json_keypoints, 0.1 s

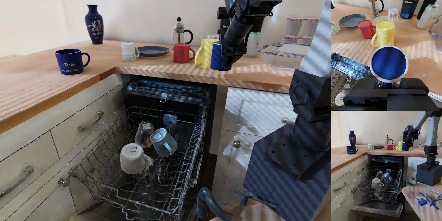R 359 -162 67, 61 -42 -68, -55 -84 2, 13. Camera -104 424 261, 72 -50 -47, -57 -82 0
{"arm": {"points": [286.2, -112.3, 147.6, 368.3, -148.4, 66.1, 350.0, -176.3, 66.9]}}

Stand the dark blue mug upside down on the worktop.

{"arm": {"points": [296.0, -159.9, 135.4, 377.6, -196.7, 54.8, 367.8, -214.1, 55.3]}}
